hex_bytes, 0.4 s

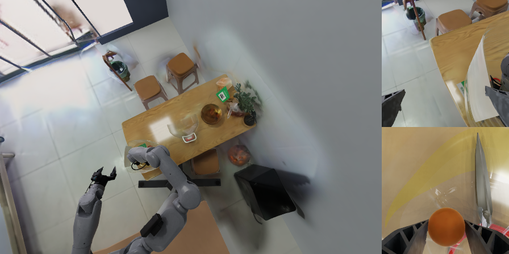R -376 1368 -59, 11 98 -18, -69 21 69, 32. L -559 1067 -100, -7 73 68, 100 3 7, 81. Camera 1402, 0 98 17, 100 0 0

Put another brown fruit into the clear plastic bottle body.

80A8027F87F98097FE7BC800800800800800800012
